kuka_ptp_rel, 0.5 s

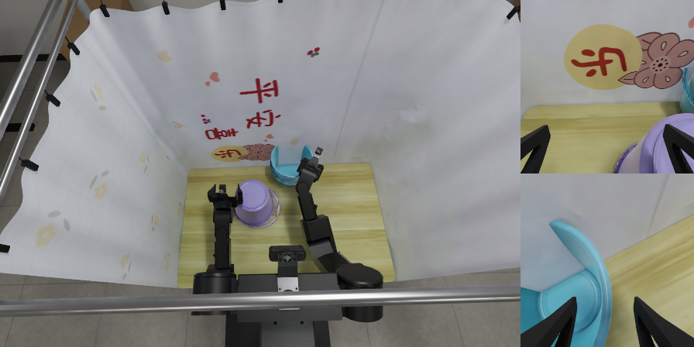R joints -28 -6 12 -84 13 -39 74, 550 -170 197, 61 -25 -75, -45 -89 -7, 50. L joints -1 -4 1 114 4 -1 -42, 444 218 219, 94 -2 -35, -2 -100 0, 100. Camera -2 56 1345, 41 1 -91, -2 -100 -2

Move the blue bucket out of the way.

R: PTP_REL {A1 -0.18, A2 0.15, A3 -0.07, A4 -0.24, A5 -0.25, A6 0.07, A7 0.28}
R: GRIP(49.8)
L: GRIP(99.4)
